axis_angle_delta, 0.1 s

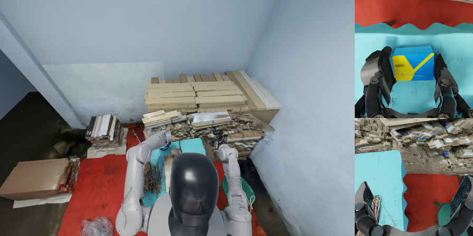R 557 -251 184, 81 12 -57, 13 -99 -2, 121. L 584 167 16, 25 7 -96, 26 -97 0, 57. Camera -71 46 1128, 67 1 -74, 4 -100 2

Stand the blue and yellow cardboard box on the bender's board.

left position: 0.0 0.0 0.0; rotation: -0.43 0.84 -0.33 0.1; gripper: 1.7
